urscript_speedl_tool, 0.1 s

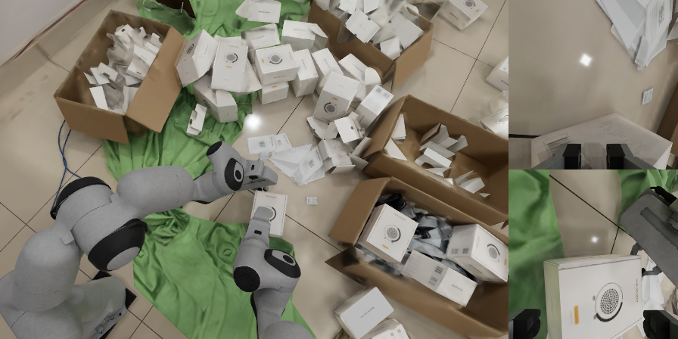R 26 953 119, 14 83 54, 19 -56 81, 78. L 41 1031 283, 59 75 -29, 78 -63 -3, 19. Camera 1092, 1 94 33, 100 -1 0

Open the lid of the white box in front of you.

speedl(in_tool([-0.003, -0.141, 0.008, 0.28, 0.04, -0.05]), a=5) # right
rq_move(0) # right
speedl(in_tool([0.000, -0.002, -0.006, -0.02, 0.05, -0.06]), a=5) # left
rq_move(189) # left
